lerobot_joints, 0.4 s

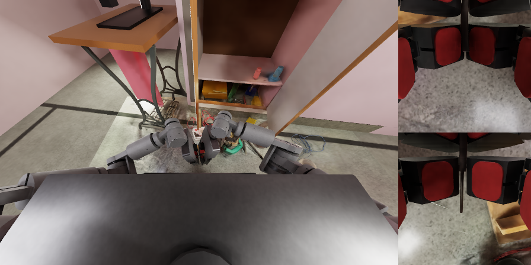R joints 146 -104 17 60 55 -82 147, 444 -11 116, -3 22 -98, 99 17 1, 1. L joints -112 -106 154 -84 -16 95 11, 437 25 116, 3 -20 -98, -99 -12 -1, 2. Torso joints 10. Base. Camera 139 1 931, 54 0 -84, 0 -100 0
{"right_j1.pos": 145.6, "right_j2.pos": -104.3, "right_j3.pos": 17.0, "right_j4.pos": 59.7, "right_j5.pos": 55.2, "right_j6.pos": -81.9, "right_j7.pos": 147.4, "right_grip.pos": 1, "left_j1.pos": -112.3, "left_j2.pos": -105.8, "left_j3.pos": 154.5, "left_j4.pos": -83.7, "left_j5.pos": -16.3, "left_j6.pos": 95.3, "left_j7.pos": 10.8, "left_grip.pos": 2, "t1.pos": 10.0, "forward.pos": 0.0, "left.pos": 0.0, "turn_left.pos": 0.0}

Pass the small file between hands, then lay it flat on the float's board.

{"right_j1.pos": 145.6, "right_j2.pos": -104.3, "right_j3.pos": 16.9, "right_j4.pos": 59.6, "right_j5.pos": 55.0, "right_j6.pos": -82.3, "right_j7.pos": 147.4, "right_grip.pos": 0, "left_j1.pos": -112.3, "left_j2.pos": -105.8, "left_j3.pos": 154.4, "left_j4.pos": -83.7, "left_j5.pos": -16.3, "left_j6.pos": 95.3, "left_j7.pos": 10.9, "left_grip.pos": 80, "t1.pos": 10.0, "forward.pos": 0.0, "left.pos": 0.0, "turn_left.pos": 0.0}
